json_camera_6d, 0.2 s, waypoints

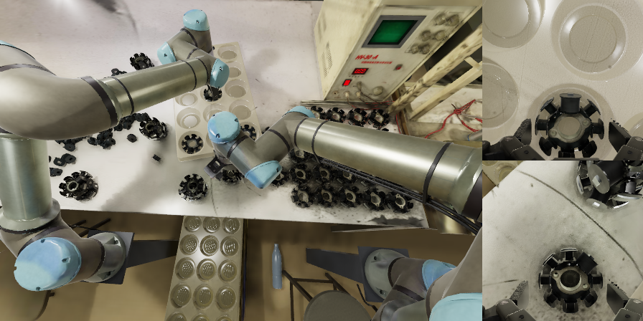R -32 40 732, 1 37 93, -71 -65 27, 87. L -135 -313 888, 1 38 93, -44 -83 34, 87. Camera 745, -1 -37 -93
{"right": {"position": [-0.032, 0.040, 0.732], "rotation": [-0.701, 0.666, -0.257, -0.714, -0.646, 0.270], "gripper": 0.087}, "left": {"position": [-0.135, -0.313, 0.888], "rotation": [-0.898, 0.411, -0.155, -0.439, -0.831, 0.342], "gripper": 0.087}}

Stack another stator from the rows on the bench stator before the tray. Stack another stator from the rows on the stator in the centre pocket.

{"right": {"position": [0.003, 0.043, 0.710], "rotation": [-0.701, 0.665, -0.257, -0.713, -0.649, 0.267], "gripper": 0.088}, "left": {"position": [-0.129, -0.323, 0.851], "rotation": [-0.898, 0.413, -0.151, -0.440, -0.831, 0.341], "gripper": 0.088}}
